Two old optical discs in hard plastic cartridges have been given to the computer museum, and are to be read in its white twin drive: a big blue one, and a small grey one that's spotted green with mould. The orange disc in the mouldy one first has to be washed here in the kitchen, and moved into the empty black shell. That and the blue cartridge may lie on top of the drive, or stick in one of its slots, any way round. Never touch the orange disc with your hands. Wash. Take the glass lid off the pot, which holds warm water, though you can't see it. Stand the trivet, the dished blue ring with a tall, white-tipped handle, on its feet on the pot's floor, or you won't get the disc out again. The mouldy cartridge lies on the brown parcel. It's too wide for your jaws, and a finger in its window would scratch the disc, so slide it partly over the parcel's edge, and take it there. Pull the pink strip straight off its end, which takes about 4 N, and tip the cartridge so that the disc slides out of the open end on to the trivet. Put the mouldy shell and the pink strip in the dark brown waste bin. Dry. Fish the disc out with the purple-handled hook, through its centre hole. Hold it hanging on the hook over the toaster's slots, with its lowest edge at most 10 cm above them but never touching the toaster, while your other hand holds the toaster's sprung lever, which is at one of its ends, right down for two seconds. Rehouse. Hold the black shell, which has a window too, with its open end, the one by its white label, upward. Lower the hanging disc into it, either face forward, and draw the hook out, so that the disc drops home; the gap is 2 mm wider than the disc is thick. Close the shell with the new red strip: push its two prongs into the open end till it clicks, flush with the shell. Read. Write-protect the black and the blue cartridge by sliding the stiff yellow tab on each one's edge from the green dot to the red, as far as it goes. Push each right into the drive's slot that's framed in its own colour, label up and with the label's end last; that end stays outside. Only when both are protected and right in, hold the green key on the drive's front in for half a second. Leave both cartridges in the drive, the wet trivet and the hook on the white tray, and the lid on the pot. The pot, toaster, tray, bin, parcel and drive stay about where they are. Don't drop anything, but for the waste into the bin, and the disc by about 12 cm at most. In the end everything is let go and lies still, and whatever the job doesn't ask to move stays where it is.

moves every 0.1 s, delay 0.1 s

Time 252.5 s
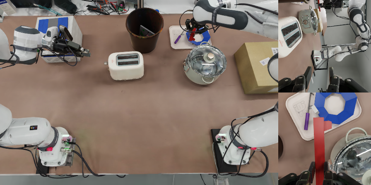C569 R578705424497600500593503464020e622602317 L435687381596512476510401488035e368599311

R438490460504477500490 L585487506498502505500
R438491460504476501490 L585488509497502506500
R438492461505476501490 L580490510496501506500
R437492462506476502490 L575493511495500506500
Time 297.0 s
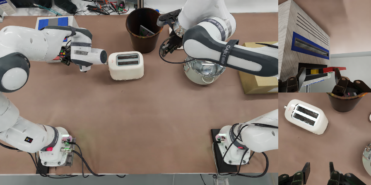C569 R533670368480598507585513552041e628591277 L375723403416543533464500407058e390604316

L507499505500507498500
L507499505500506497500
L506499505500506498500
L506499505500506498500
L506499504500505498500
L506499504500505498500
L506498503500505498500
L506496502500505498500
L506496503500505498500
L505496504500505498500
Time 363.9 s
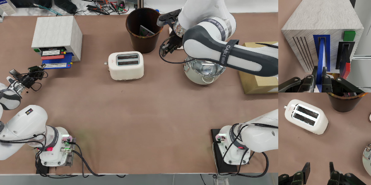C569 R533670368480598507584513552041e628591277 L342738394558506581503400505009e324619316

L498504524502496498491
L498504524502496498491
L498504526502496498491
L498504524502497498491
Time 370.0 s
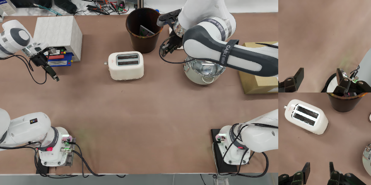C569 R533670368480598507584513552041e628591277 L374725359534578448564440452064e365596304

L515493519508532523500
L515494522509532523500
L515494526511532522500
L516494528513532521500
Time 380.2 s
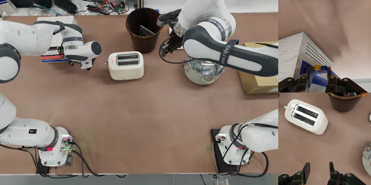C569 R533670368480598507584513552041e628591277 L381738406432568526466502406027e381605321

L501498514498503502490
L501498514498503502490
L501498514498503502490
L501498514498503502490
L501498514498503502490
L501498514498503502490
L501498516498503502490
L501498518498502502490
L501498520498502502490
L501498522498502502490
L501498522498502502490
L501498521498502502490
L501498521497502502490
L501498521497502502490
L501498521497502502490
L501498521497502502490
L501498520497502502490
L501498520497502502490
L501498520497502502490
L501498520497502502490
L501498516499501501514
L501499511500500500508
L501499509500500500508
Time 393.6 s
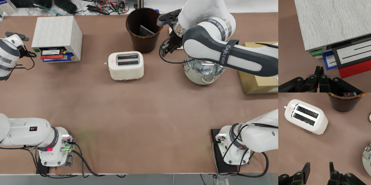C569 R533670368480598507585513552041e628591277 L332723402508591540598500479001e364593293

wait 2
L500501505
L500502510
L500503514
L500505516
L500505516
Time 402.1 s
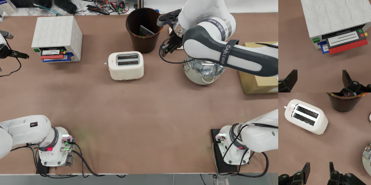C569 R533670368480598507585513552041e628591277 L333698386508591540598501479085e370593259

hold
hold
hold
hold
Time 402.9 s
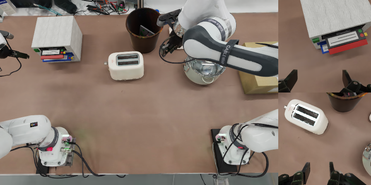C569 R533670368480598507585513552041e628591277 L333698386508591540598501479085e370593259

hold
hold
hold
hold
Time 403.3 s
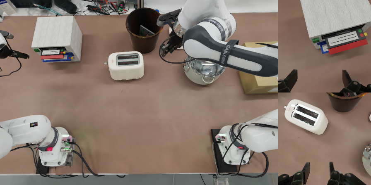C569 R533670368480598507585513552041e628591277 L333698386508591540598501479085e370593259

done
